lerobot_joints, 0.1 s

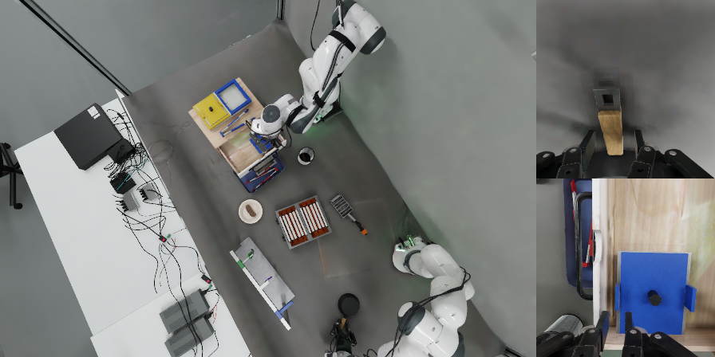R joints 2 -31 16 -152 9 122 4, 346 -403 243, -1 -3 -100, 17 -99 2, 18. L joints 4 41 14 -99 -20 105 -6, 490 627 14, -46 -32 -83, 58 -81 -1, 42. Camera 563 -58 1479, -8 -15 -99, -86 50 0
{"right_j1.pos": 1.6, "right_j2.pos": -30.8, "right_j3.pos": 15.8, "right_j4.pos": -152.2, "right_j5.pos": 8.9, "right_j6.pos": 121.5, "right_j7.pos": 4.2, "right_grip.pos": 22, "left_j1.pos": 4.4, "left_j2.pos": 40.6, "left_j3.pos": 14.1, "left_j4.pos": -99.4, "left_j5.pos": -19.6, "left_j6.pos": 104.7, "left_j7.pos": -6.0, "left_grip.pos": 50}

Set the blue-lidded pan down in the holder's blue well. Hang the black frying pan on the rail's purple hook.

{"right_j1.pos": 1.4, "right_j2.pos": -29.7, "right_j3.pos": 17.0, "right_j4.pos": -154.3, "right_j5.pos": 8.9, "right_j6.pos": 125.6, "right_j7.pos": 6.3, "right_grip.pos": 22, "left_j1.pos": 4.4, "left_j2.pos": 40.6, "left_j3.pos": 14.1, "left_j4.pos": -99.3, "left_j5.pos": -19.6, "left_j6.pos": 104.7, "left_j7.pos": -6.0, "left_grip.pos": 50}
